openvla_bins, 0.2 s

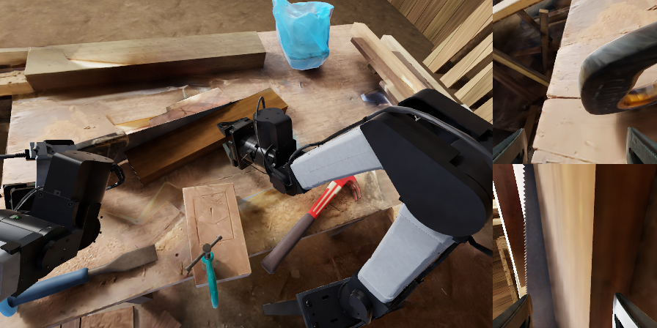R -52 -72 633, -64 -35 68, 17 80 58, 54. L -360 43 456, -72 -24 65, 68 -10 73, 67. Camera 567, 13 -50 -85

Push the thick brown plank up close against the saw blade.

128 128 128 128 128 128 141 127 117 109 125 153 109 202
